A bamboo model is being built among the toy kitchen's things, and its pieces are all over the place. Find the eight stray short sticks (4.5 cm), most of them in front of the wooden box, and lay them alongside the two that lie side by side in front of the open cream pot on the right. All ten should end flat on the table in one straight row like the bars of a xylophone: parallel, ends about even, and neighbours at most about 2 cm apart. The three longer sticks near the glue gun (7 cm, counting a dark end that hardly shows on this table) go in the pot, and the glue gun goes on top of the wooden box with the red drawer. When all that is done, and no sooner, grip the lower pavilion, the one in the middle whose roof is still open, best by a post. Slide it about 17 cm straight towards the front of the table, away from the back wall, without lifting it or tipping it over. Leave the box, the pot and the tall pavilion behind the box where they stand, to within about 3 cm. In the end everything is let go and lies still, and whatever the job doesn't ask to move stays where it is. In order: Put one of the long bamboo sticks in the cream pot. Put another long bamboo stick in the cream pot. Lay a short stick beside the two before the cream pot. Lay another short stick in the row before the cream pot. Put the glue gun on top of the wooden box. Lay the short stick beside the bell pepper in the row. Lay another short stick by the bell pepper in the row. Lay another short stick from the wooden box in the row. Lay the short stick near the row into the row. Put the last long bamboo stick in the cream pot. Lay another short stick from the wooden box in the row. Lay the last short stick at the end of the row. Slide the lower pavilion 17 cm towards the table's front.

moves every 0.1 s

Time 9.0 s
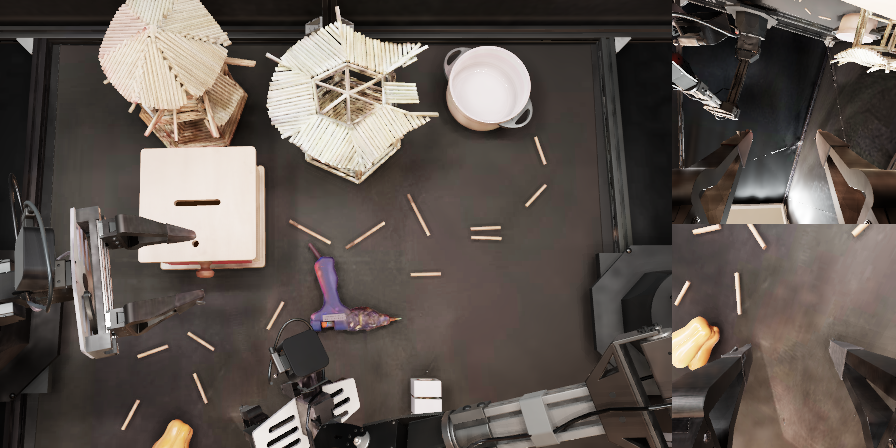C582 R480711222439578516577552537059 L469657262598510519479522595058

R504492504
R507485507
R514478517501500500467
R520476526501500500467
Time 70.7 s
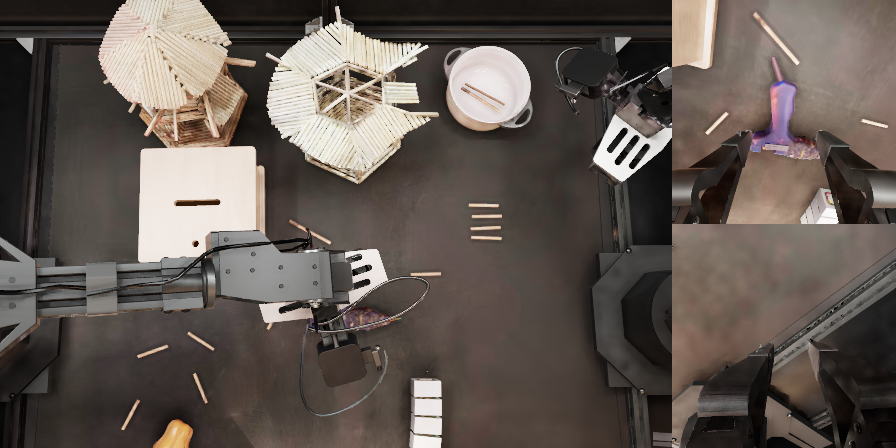C582 R595695302500600497564502577025 L502703261507600502595493530058

L501507498500509506500
L502500499500505502500
L502498498500503501500
L503498499500502500500
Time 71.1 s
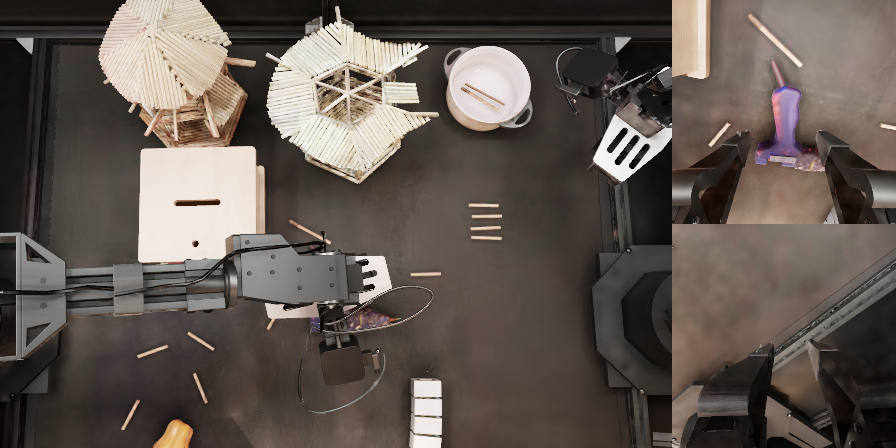C582 R595695302500600497564502577025 L501707261500600502597499524058

L503498498499503500500
L503495499
L503494499
L503495499500500499500
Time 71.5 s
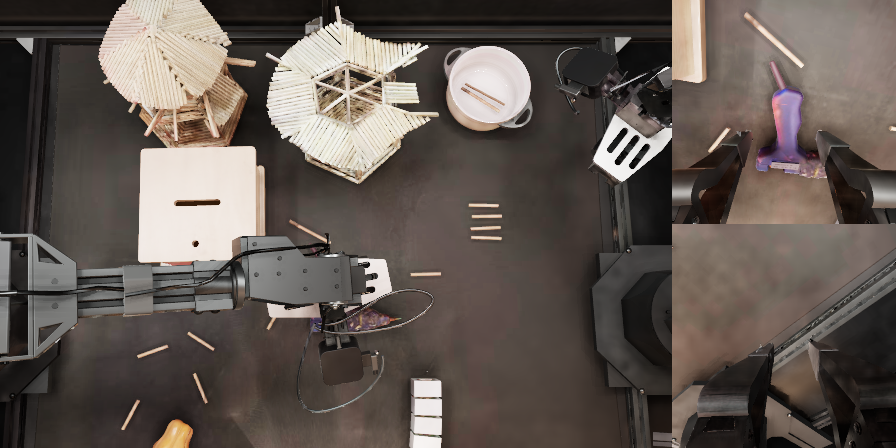C582 R595695302500600497564502577025 L501710260498600502598501521058

L502497499
L502497499
L502494498
L502492498
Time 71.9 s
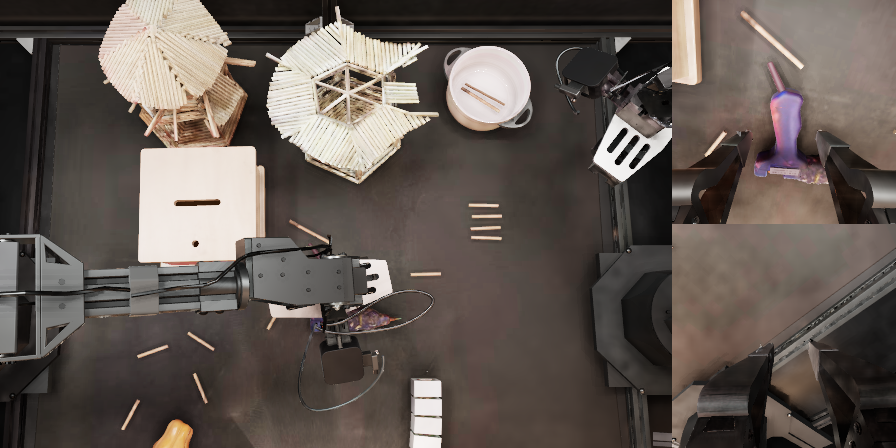C582 R595695302500600497564502577025 L501712261498600503598501521058

L501491498
L500492498
L501491498
L501491498
L501491499
L501491500
L501492500
L501494500
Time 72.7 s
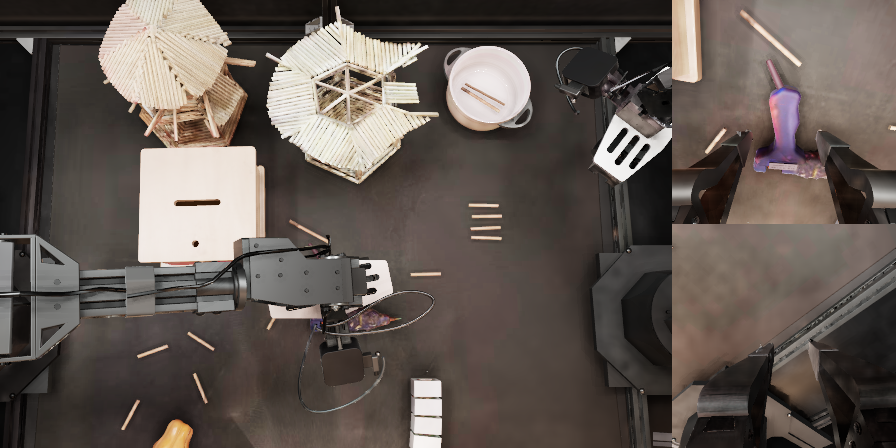C582 R595695302500600497564502577025 L502710260499600502598500521058

L500498500
hold
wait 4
L499504501
L500506501
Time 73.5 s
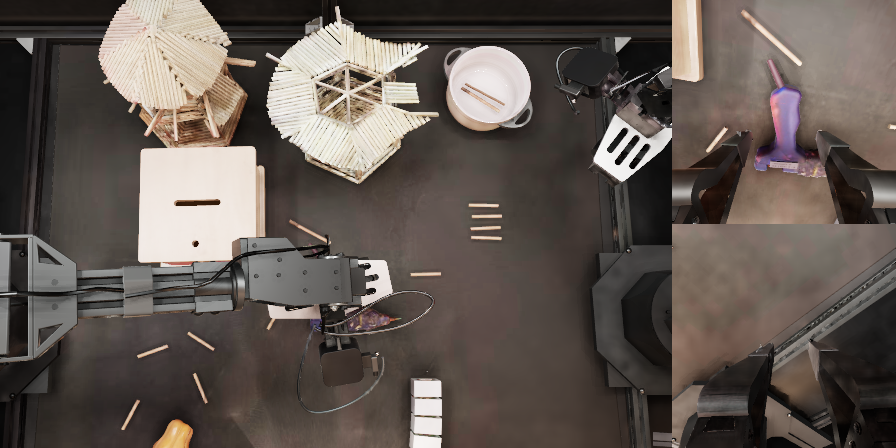C582 R595695302500600497564502577025 L502710260500600502598500521058

L500506501
L500508500
L500510500
L499510500
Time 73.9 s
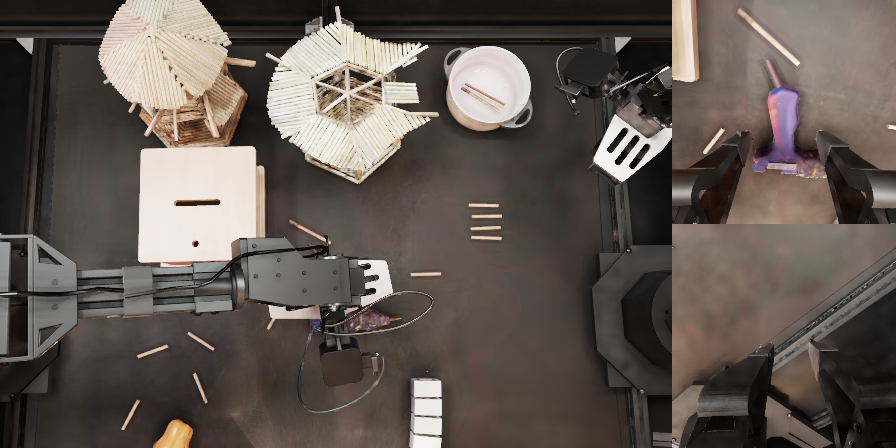C582 R595695302500600497564502577025 L502711260501600502598499521058

L498512501
L498514501
L498514500
L498515500
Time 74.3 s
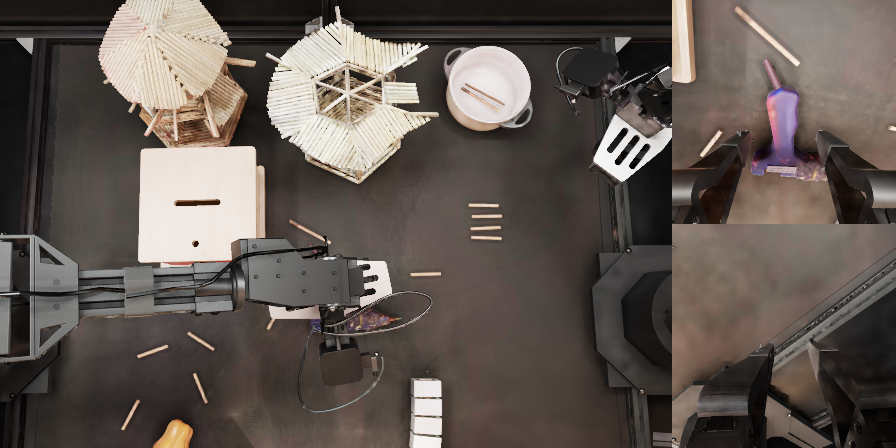C582 R595695302500600497564502577025 L502712260501600502598498521058

L498517500
L498515500
L498514500
L497514500
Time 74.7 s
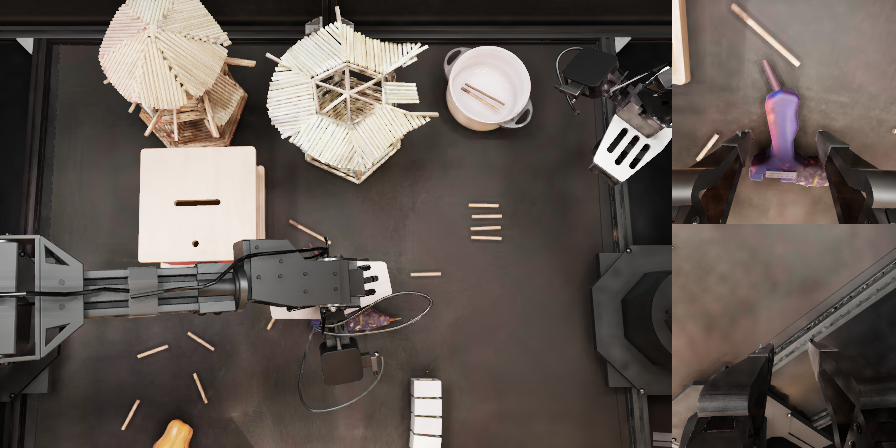C582 R595695302500600497564502577025 L502714260501600502598498521058

L497514500
L497514500
L498514500
L498513500
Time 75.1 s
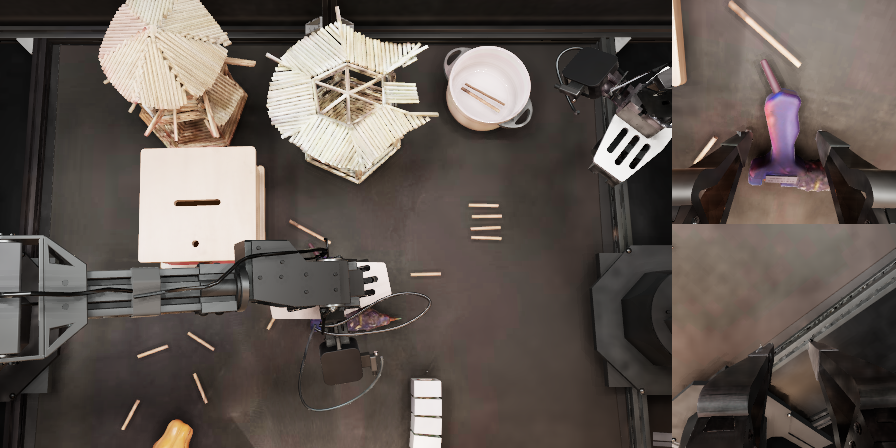C582 R595695302500600497564502577025 L502715260501600502598498521058

L497514500
L497514500
L497514500
L497515500
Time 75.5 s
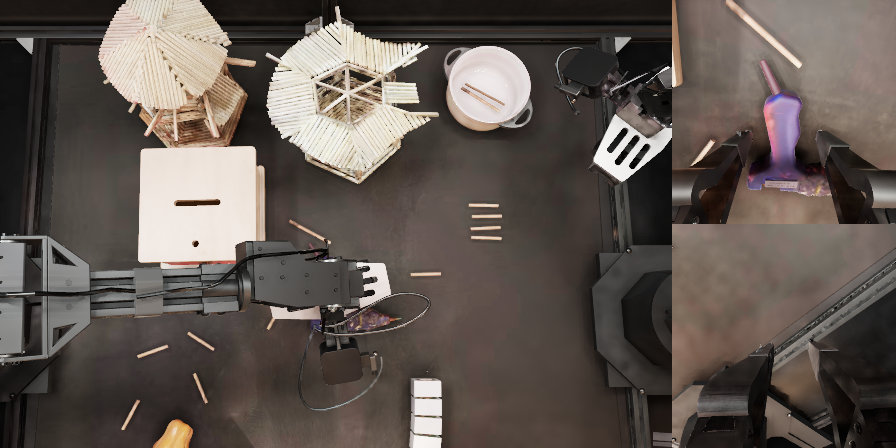C582 R595695302500600497564502577025 L502717260501600502598498521058

L497513500
L498510501
L497510500
L497510500
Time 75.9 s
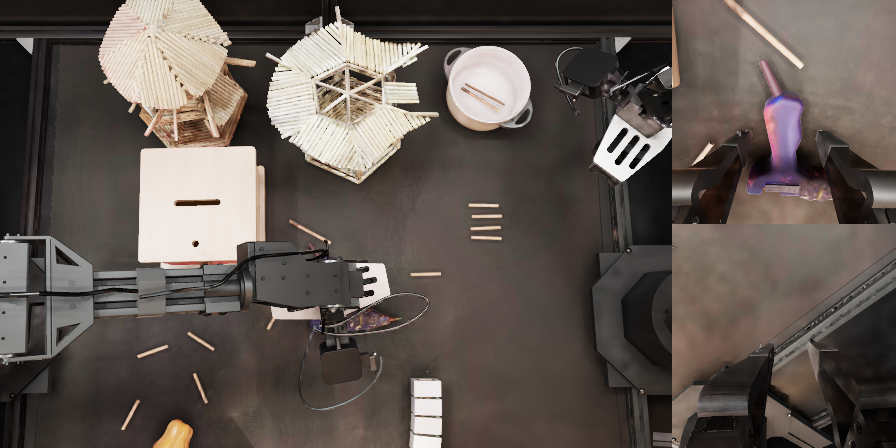C582 R595695302500600497564502577025 L502718260501600502598499521058

L500500500500500500500
L500500500
L500500500
L500499500
L500498500
L500497501
L501497501
L501497500500500499460
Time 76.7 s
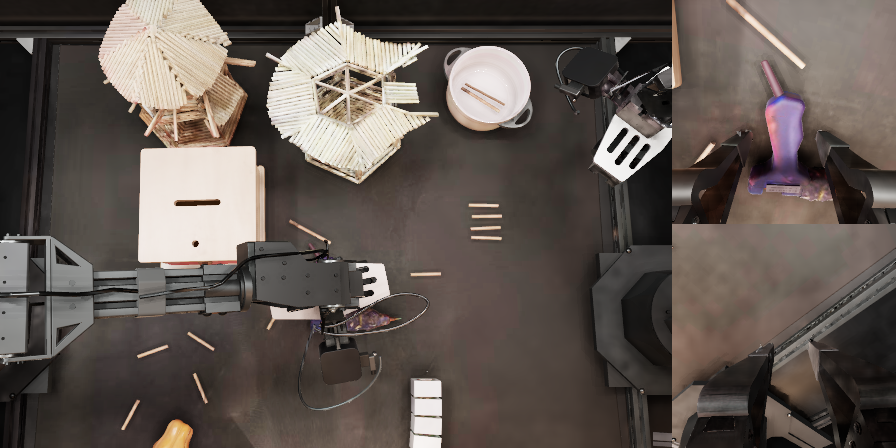C582 R595695302500600497564502577025 L502718260500600502598499521052

L502497500500500499460
L502496500500500499460
L501497501500500500466
L501497500500500499466
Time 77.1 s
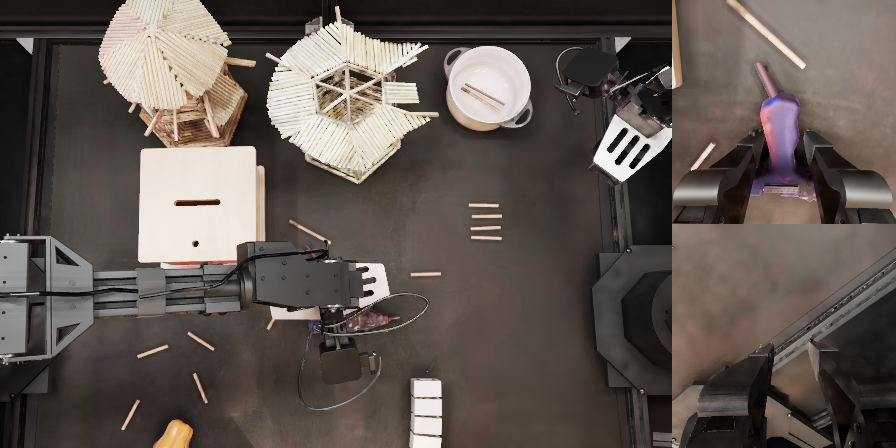C582 R595695302500600497564502577025 L502718260500600502598499521036

L502497500500500499466
L502491500
L501487500
L502470500
L504455500
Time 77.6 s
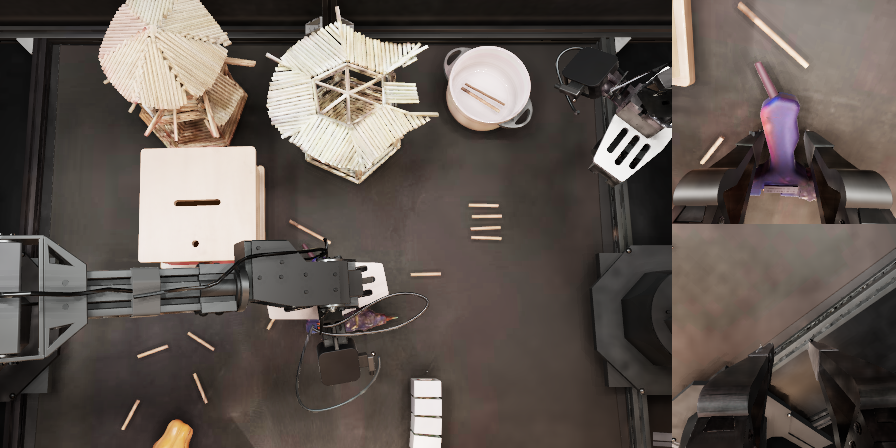C582 R595695302500600497564502577025 L501713260499600502598501521036

L505463501
L505479501
L504491500
L504493500
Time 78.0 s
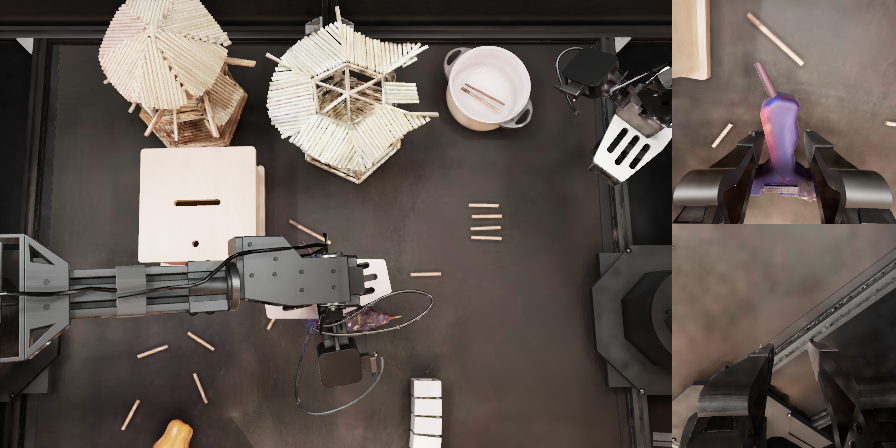C582 R595695302500600497564502577025 L501707260499600502598500521036

L504494500
L504494500
L504495500
L503497500
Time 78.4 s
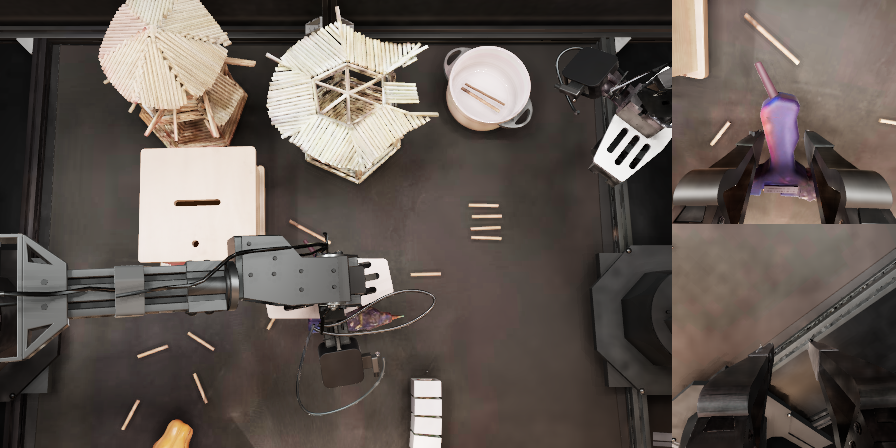C582 R595695302500600497564502577025 L502706260501600502598499521036

L501499500
hold
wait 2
L499487500
L499475500
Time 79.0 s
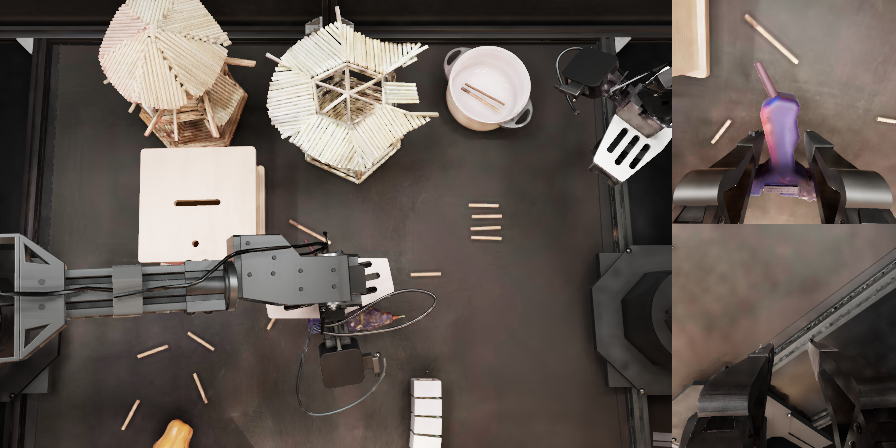C582 R595695302500600497564502577025 L502704260501600502598499521036

L501456500
L501447500
L492443504
L483446509
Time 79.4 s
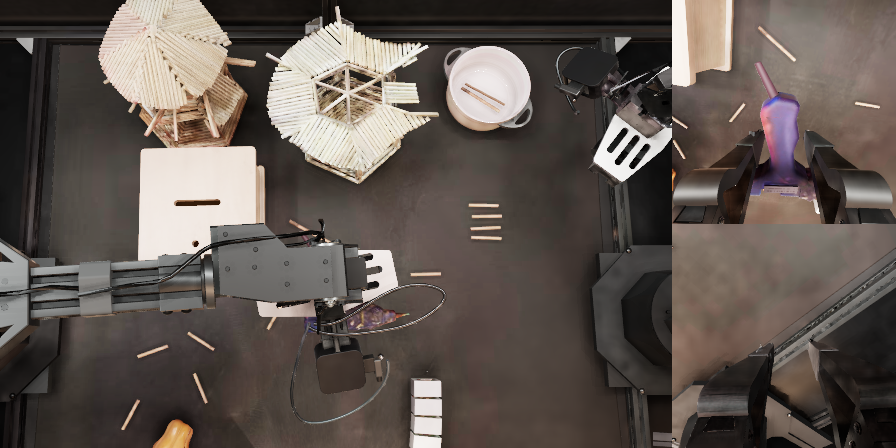C582 R595695302500600497564502577025 L500686261501600502598499521036

L474462515
L468478521
L463492524
L474500517
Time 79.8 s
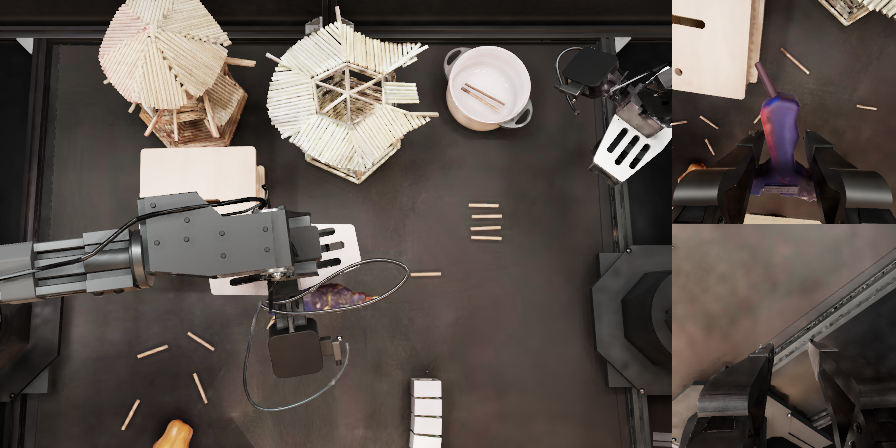C582 R595695302500600497564502577025 L490676266503600502598497521036

L473503516
L468506517500500503490
L462506522500500503490
L473507517500499503490
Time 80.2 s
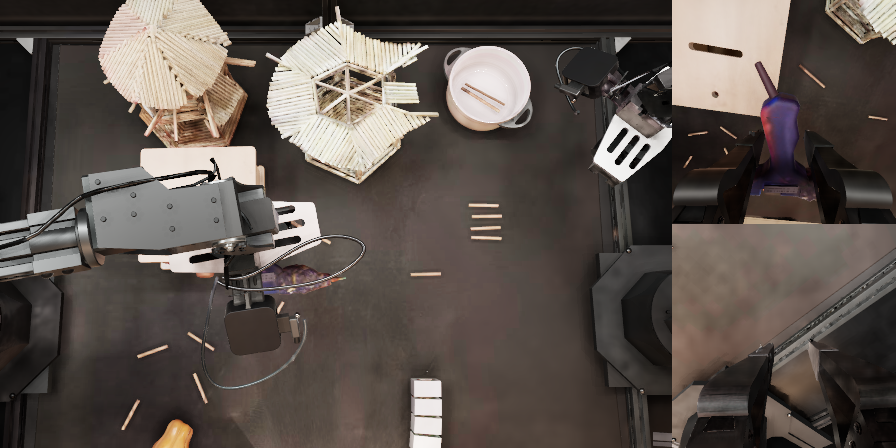C582 R595695302500600497564502577025 L481674272502600503598497521036

L473508517
L468510517499500503490
L463510520499500503490
L461513523499498503490
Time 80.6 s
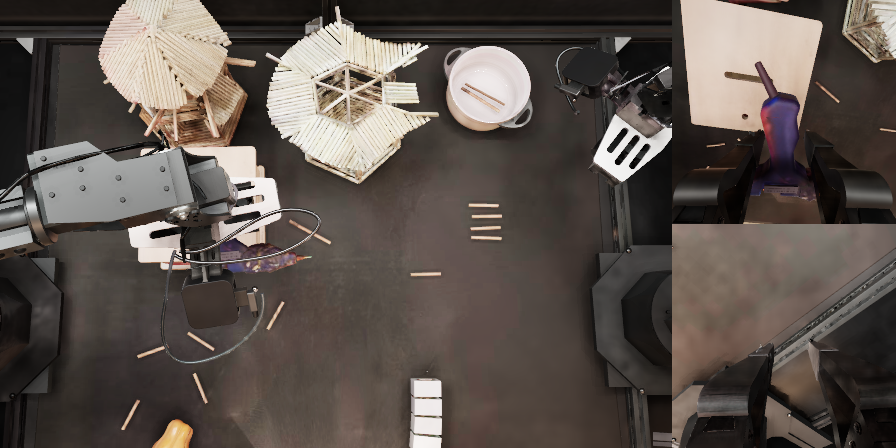C582 R595695302500600497564502577025 L470675278502600503598497520036

L461516522499499503490
L472515515499499503490
L476516513499499503490
L477519511499500503490
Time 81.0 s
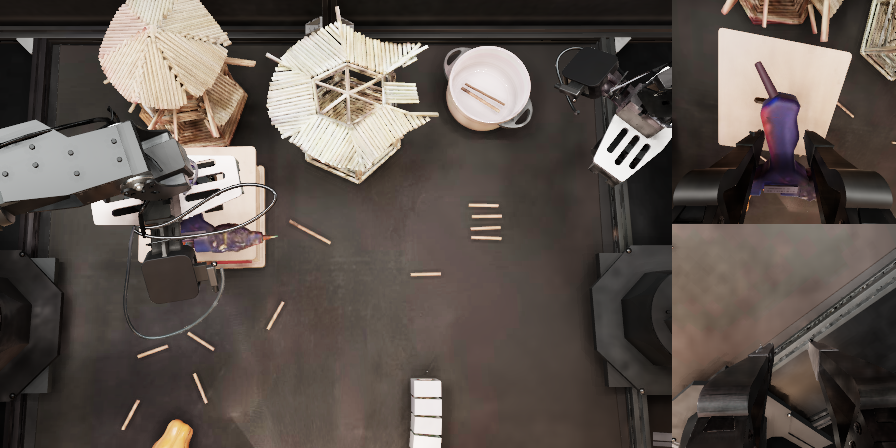C582 R595695302500600497564502577025 L461676283503600503598497521036

L477521511499500504490
L479522511499499504490
L484522508499500504490
L486522506498500504490
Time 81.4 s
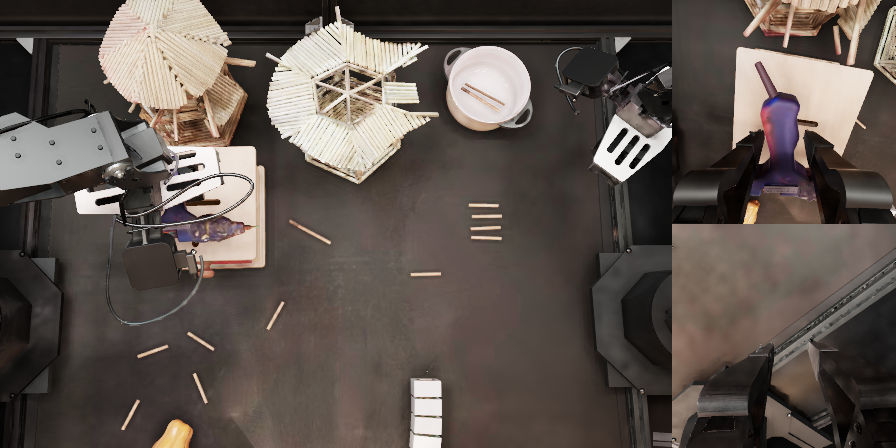C582 R595695302500600498564502577025 L455680286502600503598497520036

L491518503498500503490
L492517502498499503490
L493518501499500503490
L493519501498500503490
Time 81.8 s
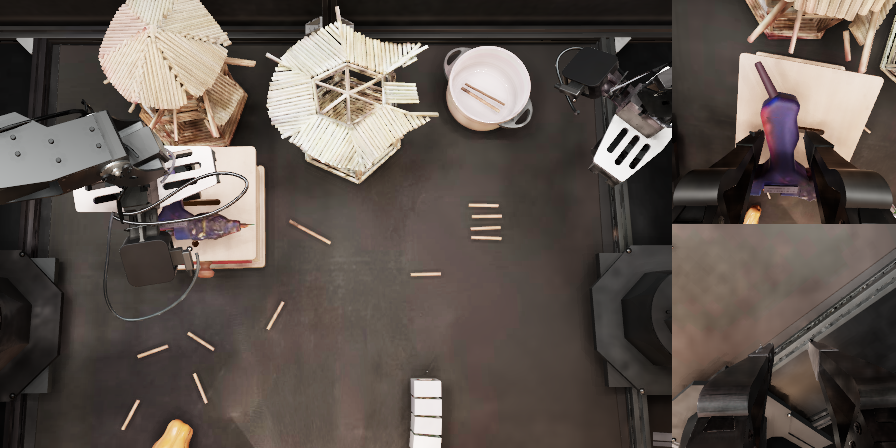C582 R595695302500600498564502577025 L454683287502600503598497520036

L493518501498500503490
L493519501498499504490
L494520500498499504490
L495518499498500504490
